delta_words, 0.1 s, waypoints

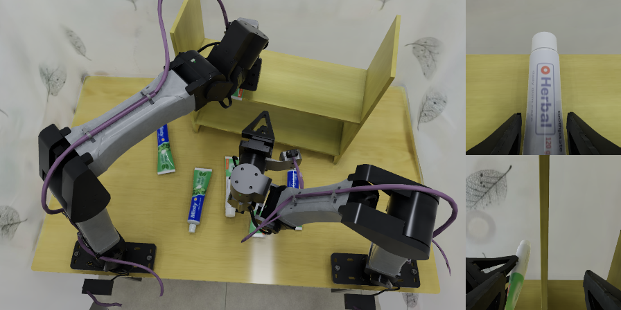R 56 663 374, 27 -1 96, 1 100 1, 58. L 8 607 496, 19 65 74, 97 0 -25, 34. Camera 893, -2 91 41, 100 2 0

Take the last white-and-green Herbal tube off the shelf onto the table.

R right 0 ccw 1 open 1 L left 49 up 19 near 64 tipaway 1 tipright 1 close 6
